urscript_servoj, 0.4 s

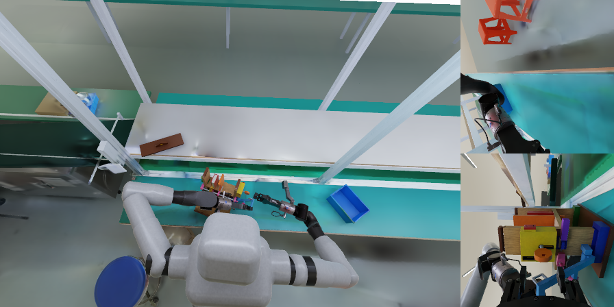R joints -6 54 -25 -89 106 48 43, 337 -138 144, 29 96 1, 1 1 -100, 43. L joints -81 38 117 -118 35 -4 -8, 265 -98 147, 3 -84 -55, 18 54 -82, 12. Camera 12 8 1196, 49 1 -87, 6 -100 2
servoj([-0.1062, 0.9413, -0.4411, -1.5474, 1.8422, 0.8297, 0.7580]) # right
rq_move(101) # right
servoj([-1.4108, 0.6709, 2.0355, -2.0567, 0.6163, -0.0687, -0.1359]) # left
rq_move(213) # left

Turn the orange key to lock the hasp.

rq_move(98) # right
servoj([-1.3625, 0.7676, 2.0460, -2.0021, 0.6658, -0.1669, 0.0922]) # left
rq_move(255) # left
